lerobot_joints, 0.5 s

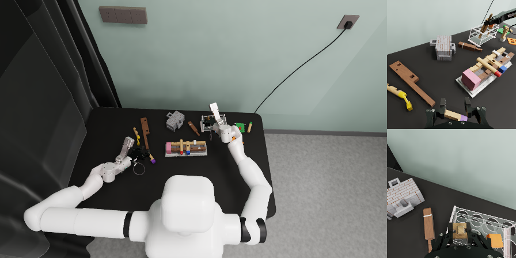R joints 51 24 -48 -67 49 38 -4, 685 -107 128, 75 34 -56, 42 -91 1, 22. L joints -70 87 104 -115 -75 -4 -2, 443 254 143, 74 -50 -45, -53 -85 9, 35. Camera -137 -11 1309, 53 0 -85, 3 -100 3
{"right_j1.pos": 51.0, "right_j2.pos": 23.8, "right_j3.pos": -48.4, "right_j4.pos": -67.4, "right_j5.pos": 49.3, "right_j6.pos": 38.1, "right_j7.pos": -4.1, "right_grip.pos": 31, "left_j1.pos": -69.9, "left_j2.pos": 87.2, "left_j3.pos": 103.8, "left_j4.pos": -114.6, "left_j5.pos": -75.0, "left_j6.pos": -4.1, "left_j7.pos": -1.6, "left_grip.pos": 49}

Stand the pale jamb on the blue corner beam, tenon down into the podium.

{"right_j1.pos": 52.0, "right_j2.pos": 25.7, "right_j3.pos": -45.6, "right_j4.pos": -73.6, "right_j5.pos": 51.9, "right_j6.pos": 44.1, "right_j7.pos": -6.9, "right_grip.pos": 0, "left_j1.pos": -72.1, "left_j2.pos": 85.4, "left_j3.pos": 101.7, "left_j4.pos": -118.8, "left_j5.pos": -86.7, "left_j6.pos": 3.6, "left_j7.pos": -6.2, "left_grip.pos": 52}
